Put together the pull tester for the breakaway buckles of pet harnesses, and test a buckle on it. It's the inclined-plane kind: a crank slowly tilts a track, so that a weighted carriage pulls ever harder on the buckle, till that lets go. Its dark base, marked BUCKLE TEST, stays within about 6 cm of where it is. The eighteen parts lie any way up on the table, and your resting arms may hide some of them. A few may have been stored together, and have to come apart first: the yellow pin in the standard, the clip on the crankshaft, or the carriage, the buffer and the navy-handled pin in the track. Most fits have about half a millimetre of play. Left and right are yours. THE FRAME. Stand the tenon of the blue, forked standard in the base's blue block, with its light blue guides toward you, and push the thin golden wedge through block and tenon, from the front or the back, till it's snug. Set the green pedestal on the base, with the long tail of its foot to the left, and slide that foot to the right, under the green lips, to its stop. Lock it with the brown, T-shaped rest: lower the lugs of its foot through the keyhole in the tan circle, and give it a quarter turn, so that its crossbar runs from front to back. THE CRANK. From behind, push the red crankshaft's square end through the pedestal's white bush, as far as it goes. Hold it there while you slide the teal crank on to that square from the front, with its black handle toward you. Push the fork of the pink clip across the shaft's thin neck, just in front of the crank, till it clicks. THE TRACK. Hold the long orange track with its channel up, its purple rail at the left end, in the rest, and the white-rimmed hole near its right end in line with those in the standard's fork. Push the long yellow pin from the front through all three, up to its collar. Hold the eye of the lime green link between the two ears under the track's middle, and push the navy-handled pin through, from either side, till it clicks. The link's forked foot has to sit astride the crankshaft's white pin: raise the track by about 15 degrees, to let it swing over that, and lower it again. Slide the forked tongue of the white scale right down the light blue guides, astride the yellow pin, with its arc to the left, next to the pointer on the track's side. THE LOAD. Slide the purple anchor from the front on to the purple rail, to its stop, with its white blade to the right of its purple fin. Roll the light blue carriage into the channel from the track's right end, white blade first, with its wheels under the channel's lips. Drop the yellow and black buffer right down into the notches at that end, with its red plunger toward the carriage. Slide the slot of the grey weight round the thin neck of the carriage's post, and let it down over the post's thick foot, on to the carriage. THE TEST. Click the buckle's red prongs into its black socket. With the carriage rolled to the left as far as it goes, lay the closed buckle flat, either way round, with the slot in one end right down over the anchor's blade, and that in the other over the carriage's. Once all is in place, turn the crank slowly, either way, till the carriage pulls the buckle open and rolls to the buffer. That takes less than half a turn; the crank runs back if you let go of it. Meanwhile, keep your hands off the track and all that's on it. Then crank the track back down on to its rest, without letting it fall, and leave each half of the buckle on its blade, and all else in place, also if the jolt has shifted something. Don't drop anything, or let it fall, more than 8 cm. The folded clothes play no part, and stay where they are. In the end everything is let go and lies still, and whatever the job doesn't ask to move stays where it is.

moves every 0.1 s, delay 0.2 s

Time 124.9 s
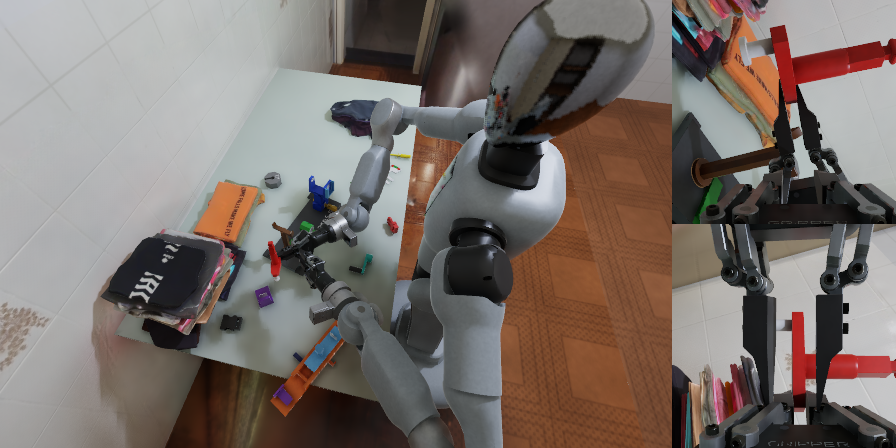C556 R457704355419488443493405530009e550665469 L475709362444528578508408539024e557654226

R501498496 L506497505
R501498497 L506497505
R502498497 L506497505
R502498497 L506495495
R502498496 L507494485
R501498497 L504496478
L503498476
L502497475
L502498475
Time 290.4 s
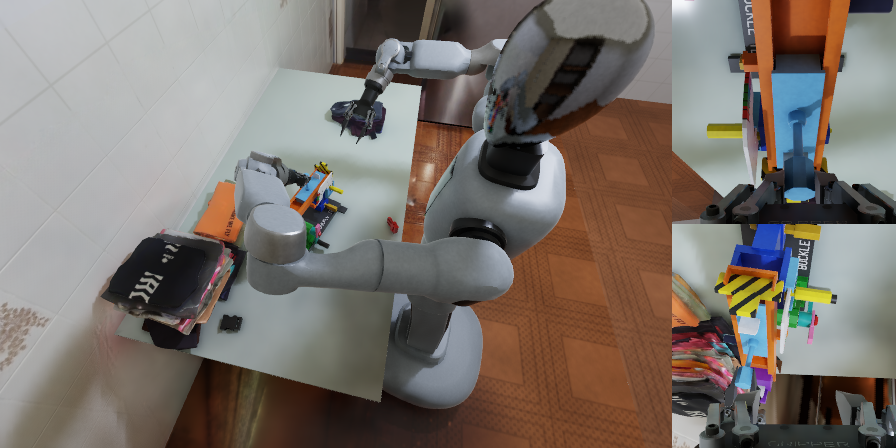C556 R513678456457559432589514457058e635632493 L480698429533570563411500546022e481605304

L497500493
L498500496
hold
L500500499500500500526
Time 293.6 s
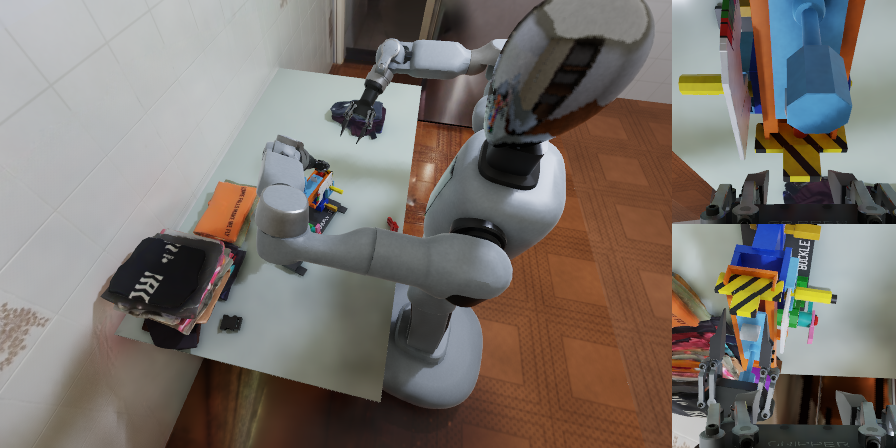C556 R513678456457559432589514457058e635632493 L493705452533571563411500546046e480614322

L498500502501500501464
L499500501501500501471
L500500501500500500471
L500500500500500500471
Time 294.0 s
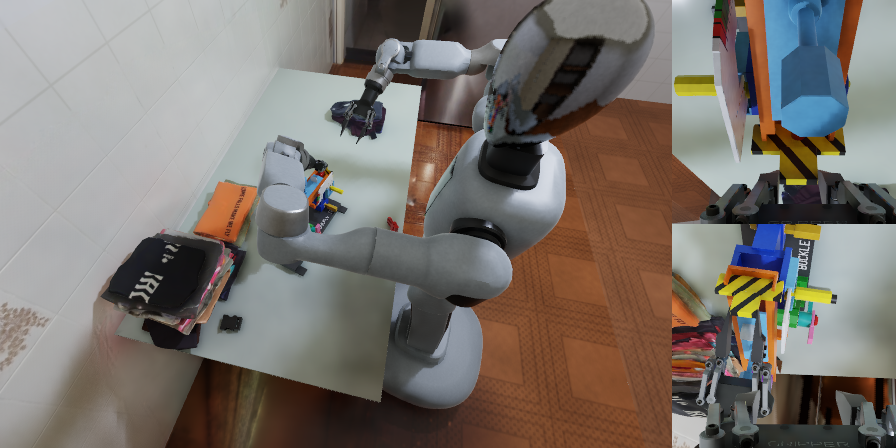C556 R513678456457559432589514457058e635632493 L493705452532571563411499546030e480615322

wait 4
L500495500
L500489500
L500485501
L500484501
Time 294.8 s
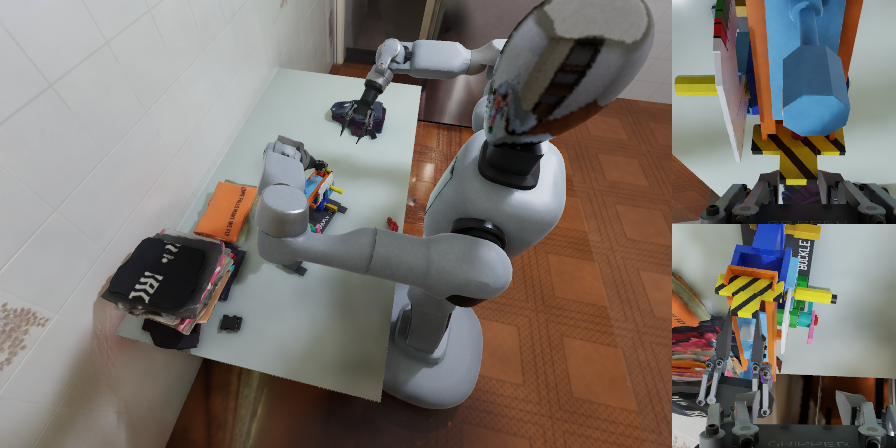C556 R513678456457559432589514457058e635632493 L493705452532571563411499546030e480614322

L500476498
L499467497e501489489
L497463494499500501490e501487486
L497465491
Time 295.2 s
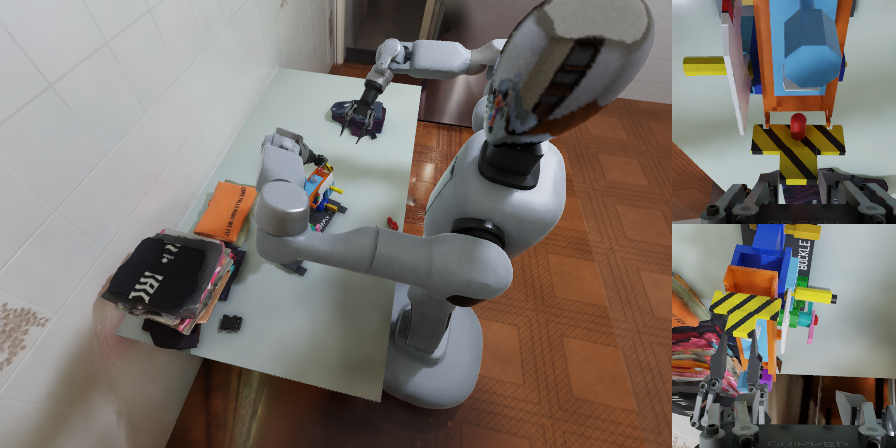C556 R513678456457559432589514457058e635632493 L493697452532571563411499546030e481611320

R497500497507496499487 L498468485499500502490
R495501495513491497487 L499472479
R486497486515488497491 L503479472
R480497482515489497500 L504485469499501501490
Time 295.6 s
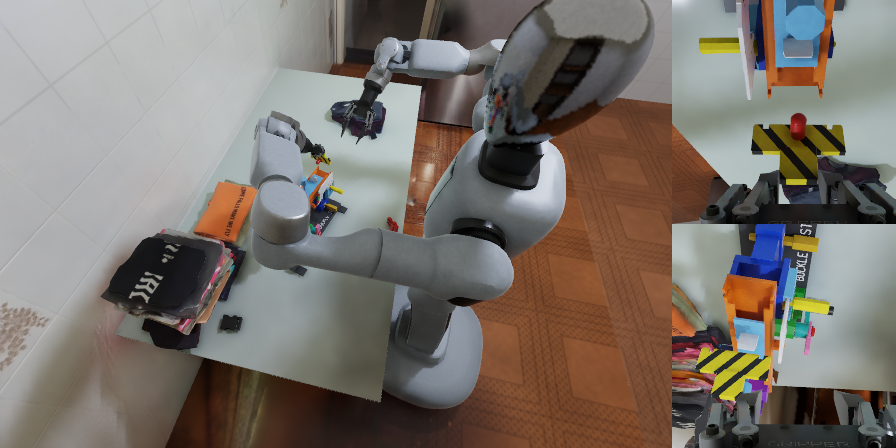C556 R513679456461565434591515461052e632633494 L491684447530572562411498546029e481605313

R475497477514490498500 L505493466
R474497475514490498500 L506497465
R474499473513490498500 L507503463
R474499473512490498500e446487502 L508505464499500500490
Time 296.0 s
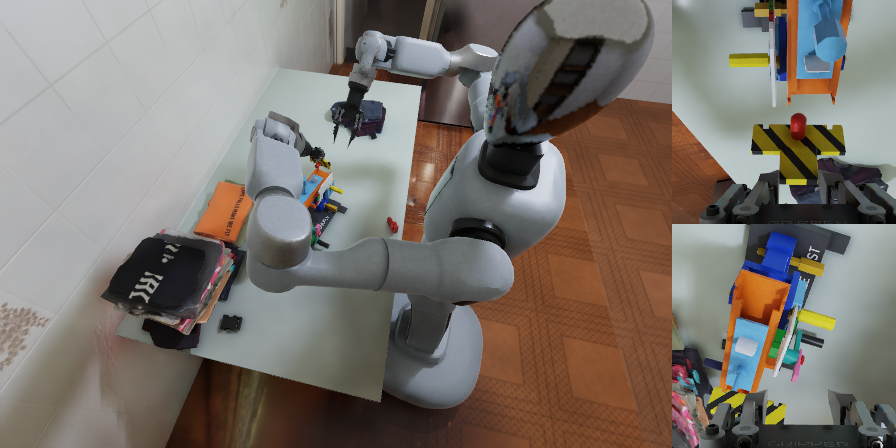C556 R505680449474580446596517478046e614638497 L491678435530573562411497546029e483600301

R474500474511491497500e447478499 L509508466
R473500478513492497500 L509510466e505510468
R474501478513491497500 L509512467e505512468
R474501476512491497500 L510513468
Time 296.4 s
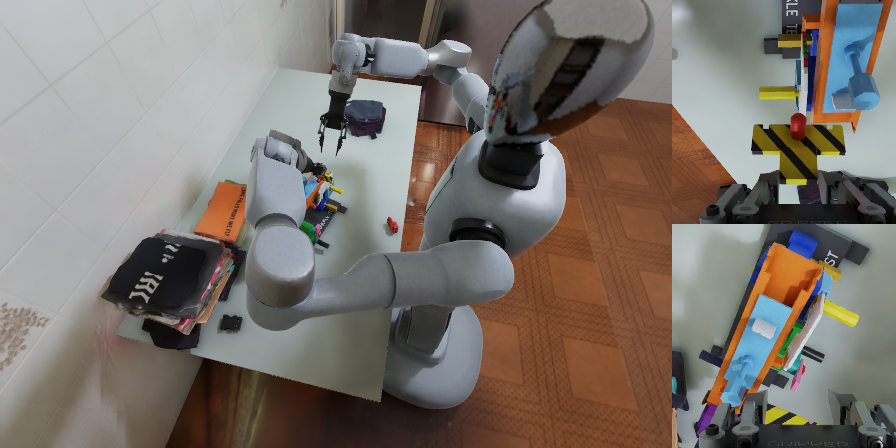C556 R495680439483589458599516494046e592634497 L493680420529574561411497545029e485601287

R474501477513491497500 L511516469
R474501478514491496500 L511517469500501498490
R484500488509495498500e471464484 L508510482
R488500492508495498500 L507510485
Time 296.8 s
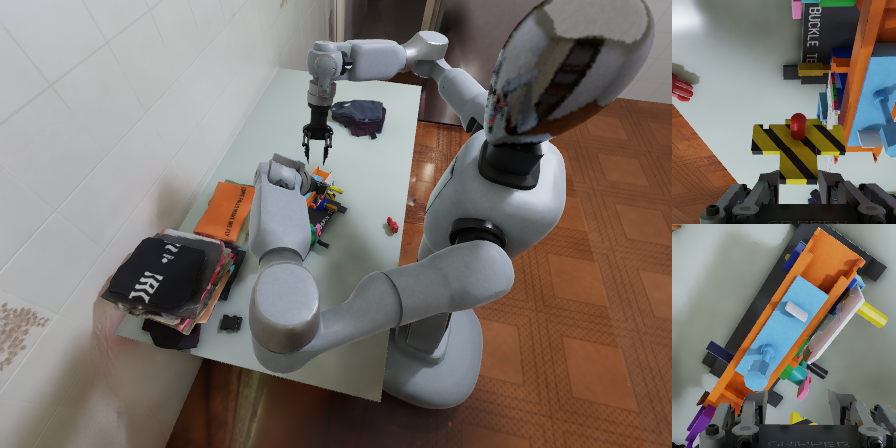C556 R485681429492596474599511510046e572625492 L496686407529574561411498546029e488605275

R488501495510494498500 L507511484
R487500489510493498500e472471477 L507513481501500499490
R492499495506497499500e486472484 L506507489e504508488
R495499500505498499500 L506507493
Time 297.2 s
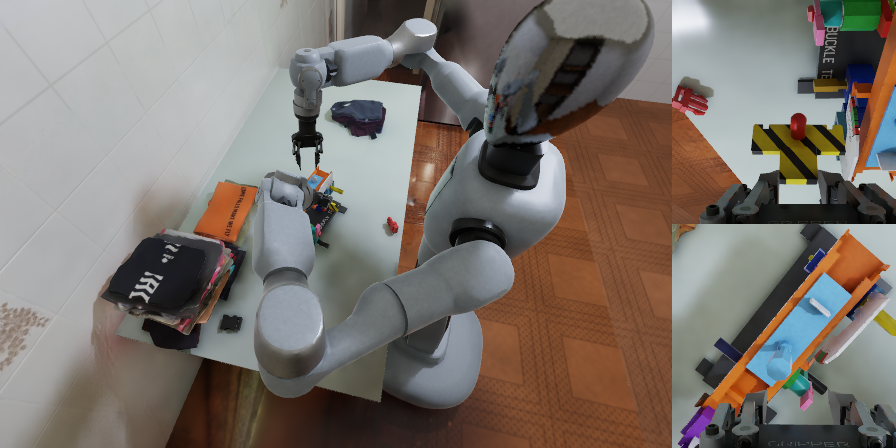C556 R480682424497599486598506520046e560614484 L498690401530573561411498546029e490608269

R497500501506497498500 L507507495501500499490
R497500499506497499500e491478486 L506507494
R497499499504497499500e495474486 L505507494
R497499502504498499500 L505505495501501499490
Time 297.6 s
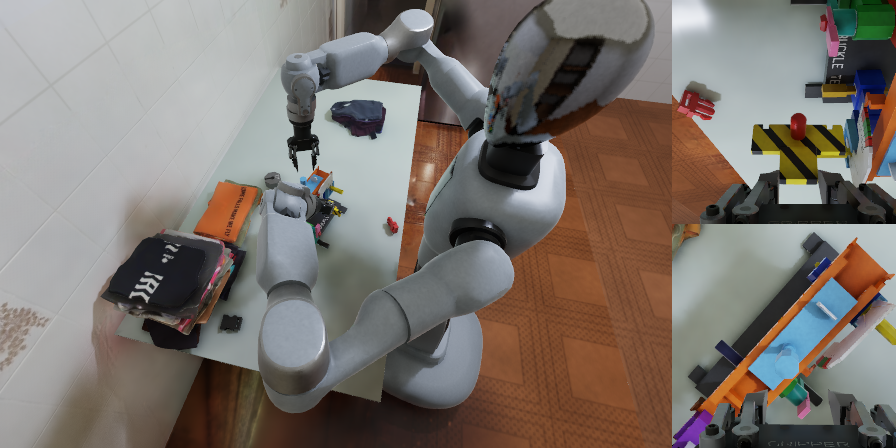C556 R478682423499600493597502524046e555606479 L500693398531572562411498546029e492610265

R497500501504498500500 L505506495
R497500500504498500500e496480487 L504506495
R498499500503498499500e497475485 L504505496
R498498503503499500500 L503503498
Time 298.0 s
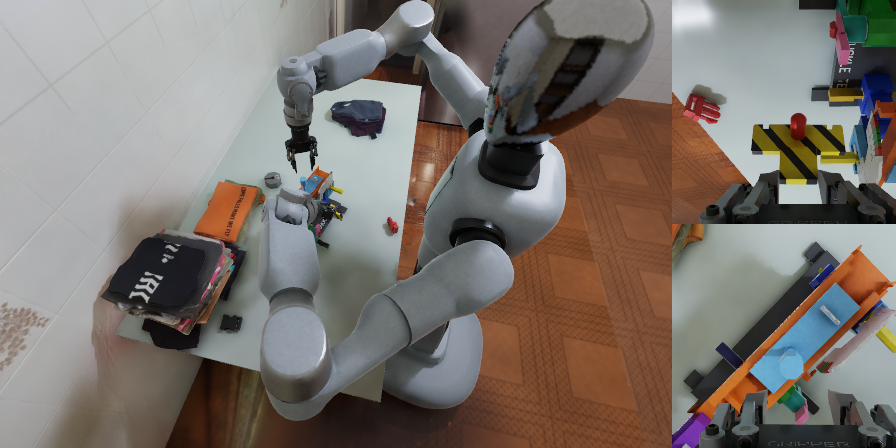C556 R477682422500600498596500528046e553599475 L502696396532571563411499546029e492612263

R498499503 L502501499
hold
hold
hold
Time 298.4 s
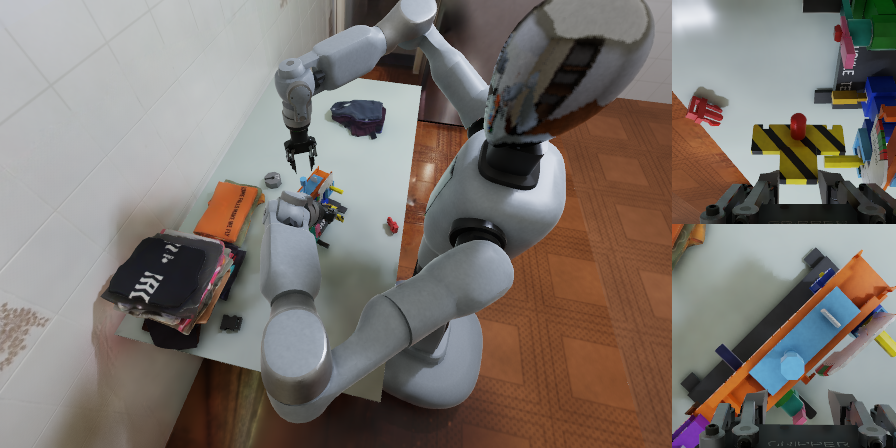C556 R477681422501600501596499529046e552594471 L503697395532571563411499546029e493612263

R498510503
R496521506
R498528506e496497494
R499525505e496491491
R499515506
R500512503
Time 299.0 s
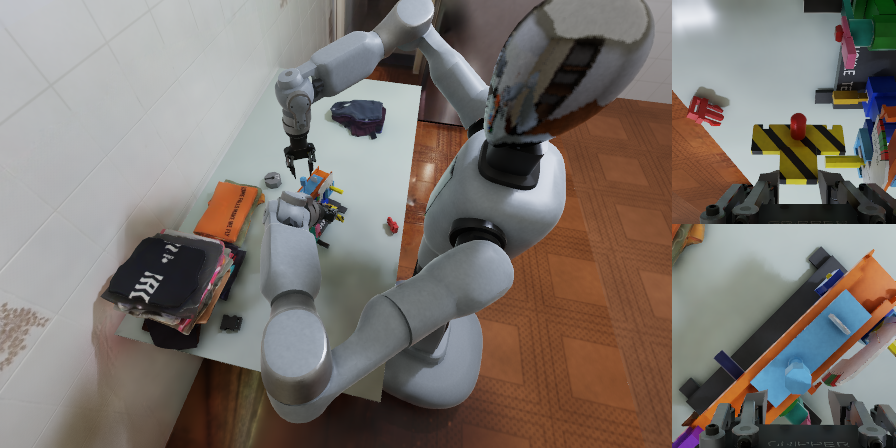C556 R475689424500600500596500529046e551594471 L503697395532571563411499546029e493612263

R500512500e497491491
R501513500e496489489
R501508502
R501507501
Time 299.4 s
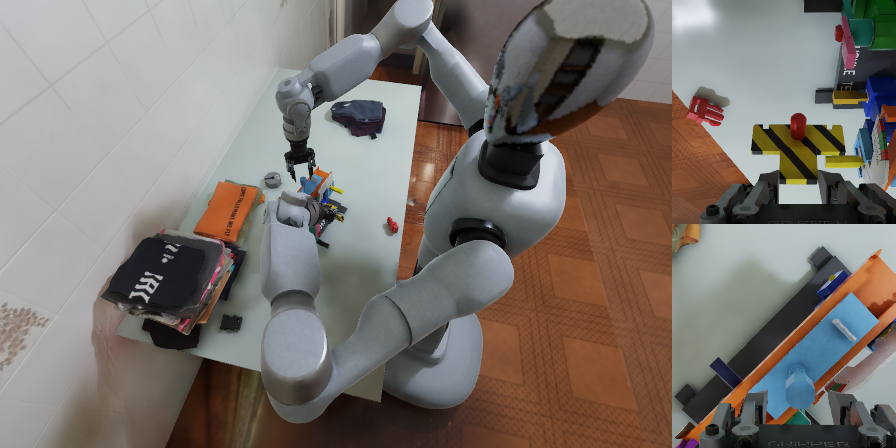C556 R475695424500600500596500529046e550592468 L503697395532571563411499546029e493612263

R501508499
R502509499e497497495
R502509499e497496494
R501504501500500499460
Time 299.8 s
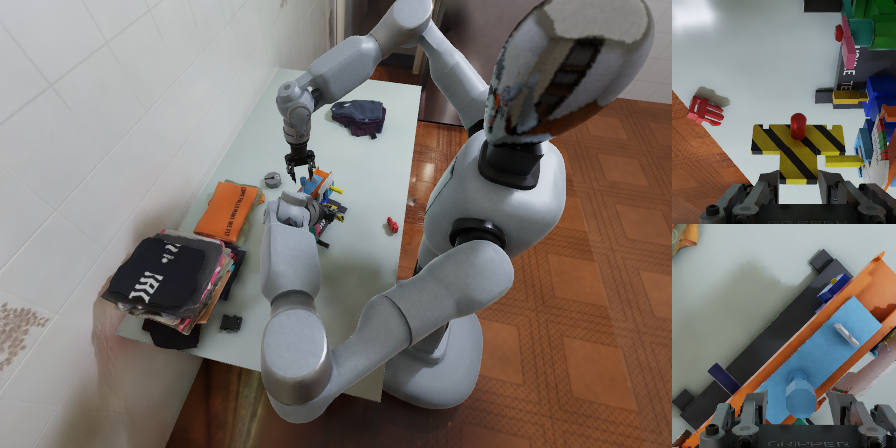C556 R475697425500600501596500529046e550591467 L503697395532571563411499546029e493612263

R501501500500500499460
R500500500500500500465
R501501499500500500478
R501500500500500500478
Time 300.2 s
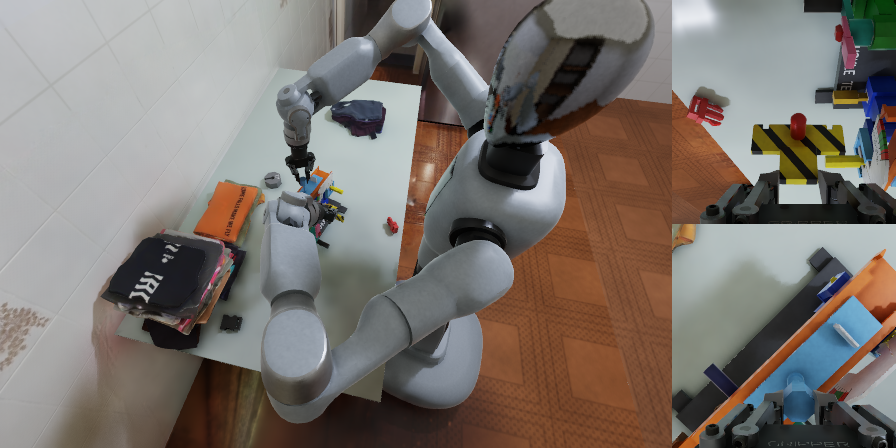C556 R475699425501600501596499529022e549590466 L503697395532571563411499546029e493612263

R501500500500500500478
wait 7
R502500504
R504500507
R506500512
R507500514
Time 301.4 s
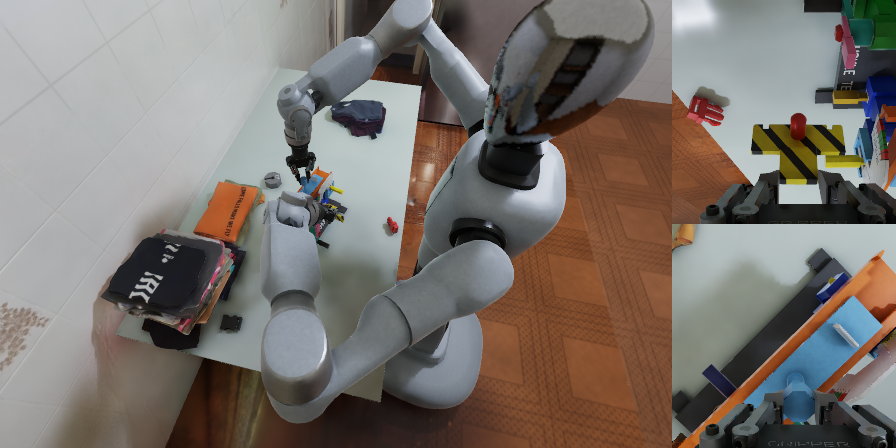C556 R476699426501600501596499529022e550590466 L503697395532571563411499546029e493612263

R509500516
R510500518e512493505
R510500519e513492505
R510500519
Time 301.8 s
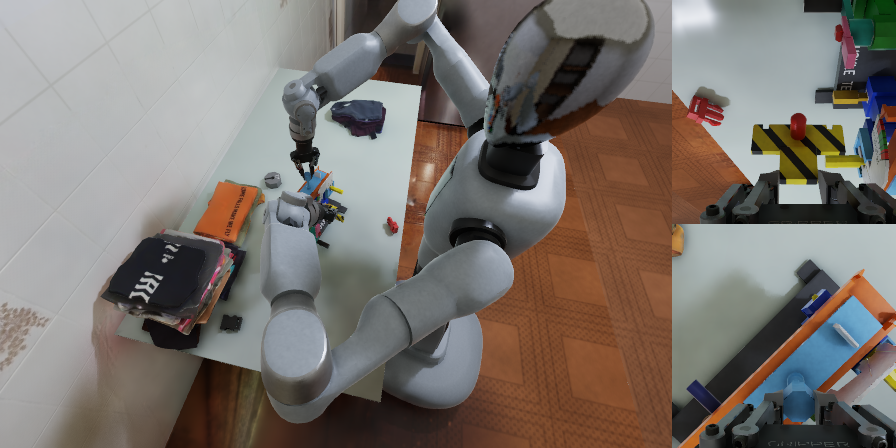C556 R479699431501600501596499529022e554589470 L503697395532571563411499546029e493612263

R510500519
R510500518
R510500519
R510500519e512494504
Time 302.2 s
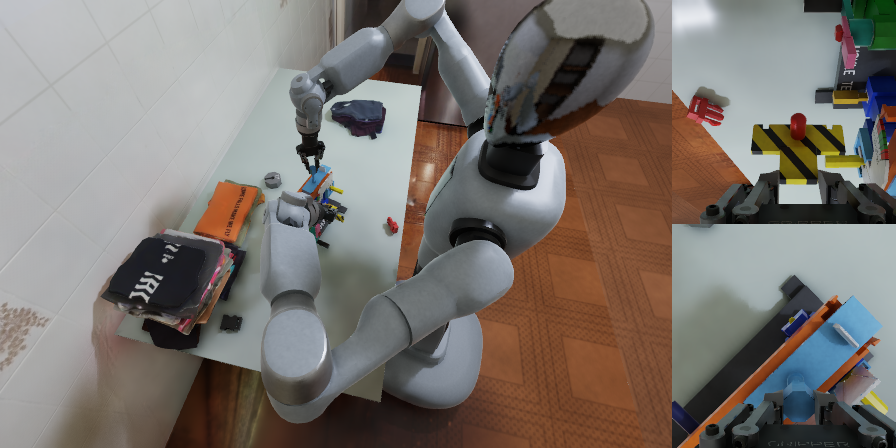C556 R483699439501600501596499529022e559587472 L503697395532571563411499546029e493612263

R510500519e512492503
R510500519
R510500519
R510500518
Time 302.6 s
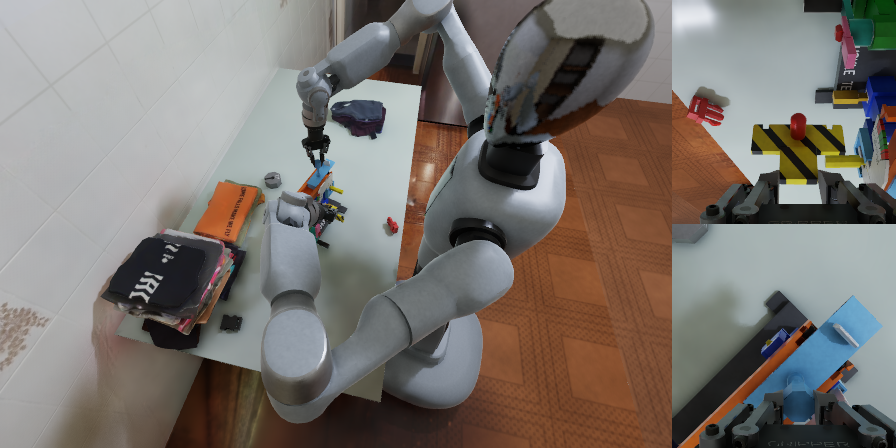C556 R487699446501600501596499529022e564585475 L503697395532571563411499546029e493612263

R510500519
R511500519
R511500520e512493501
R511500519e511491499
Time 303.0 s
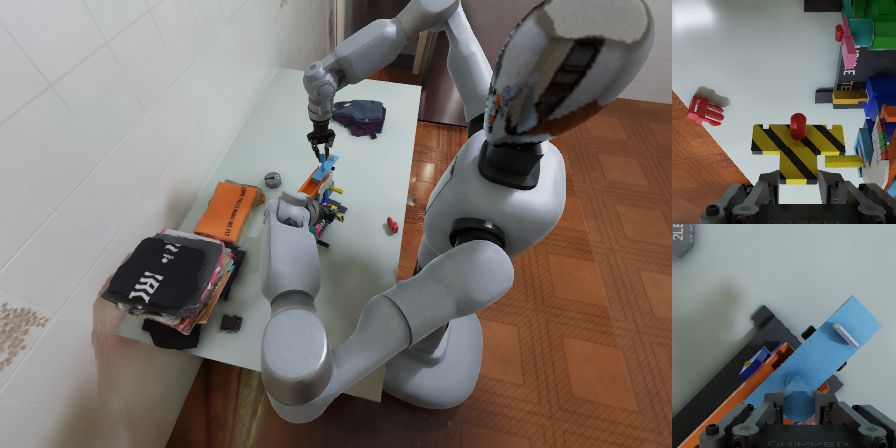C556 R491699454501600501596499529022e570585478 L503697395532571563411499546029e493612263

R511500520
R510500519
R511499520
R512498520
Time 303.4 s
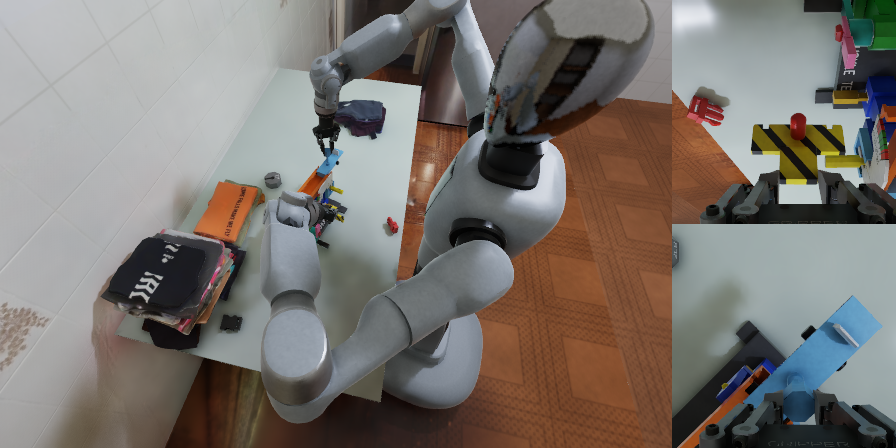C556 R495699461501600501596499529022e575583479 L503697395532571563411499546029e493612263

R514492519504500507490e529486501
R515485518508500513490e545480499
R513483511508503515490
R509487504507507515490
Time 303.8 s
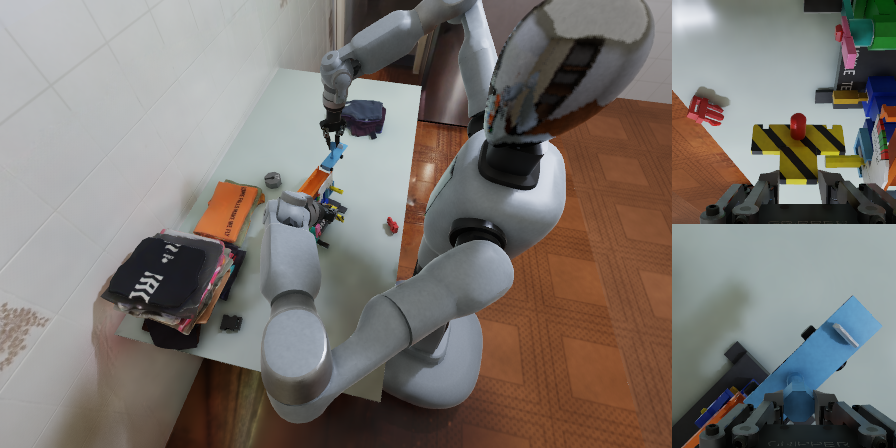C556 R500697470494600505596504529022e584582481 L503697395532571563411499546029e493612263

R505493499501520510490e519488494
R502497497494530506490e504490493
R499497503493534505490
R498497502493535506490
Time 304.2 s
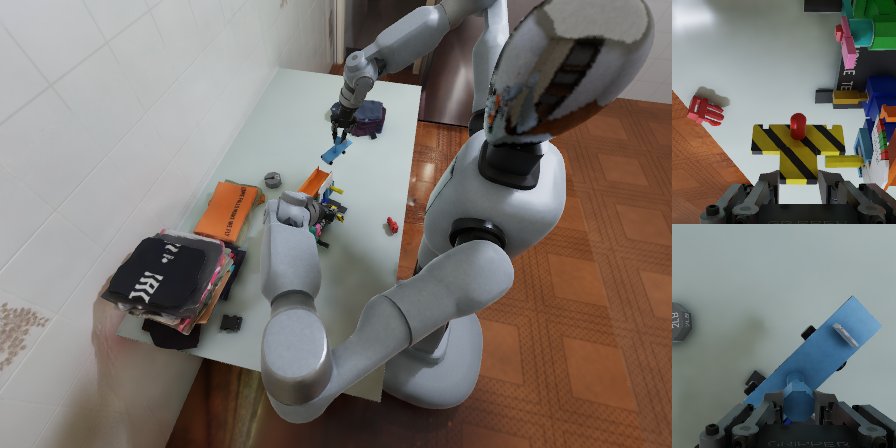C556 R503694471480597512598519508022e597578482 L503697395532571563411499546029e493612263

R497498500493535506490
R497499499492534505490
R497499499492535505490e496496497
R496498500492535506490e488470477
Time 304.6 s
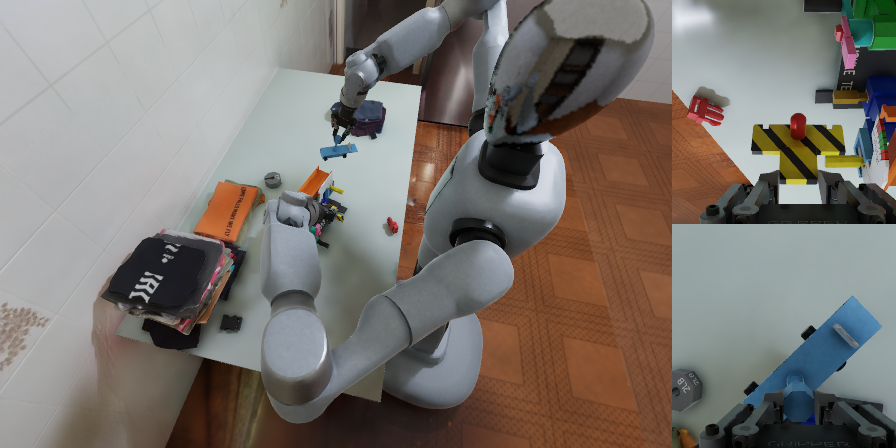C556 R503693472480597513586524455022e598579483 L503697395532571563411499546029e493612263

R497496506495535505490
R499496508495536504490
R499497506494536504490e491481482
R497496506494535505490e491483483
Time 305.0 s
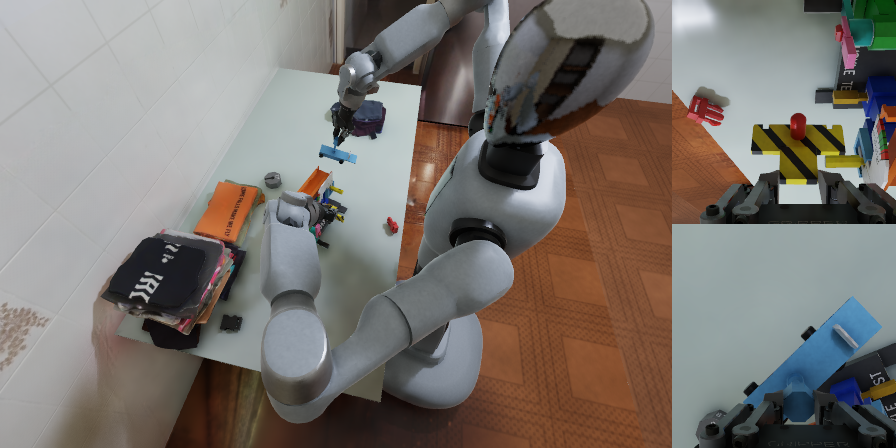C556 R503694470479597510550520415022e595574478 L503697395532571563411499546029e493612263

R497496506494535506490
R497496506495535505490
R498497505494535505490e487482477
R497497504494535505490e489484479
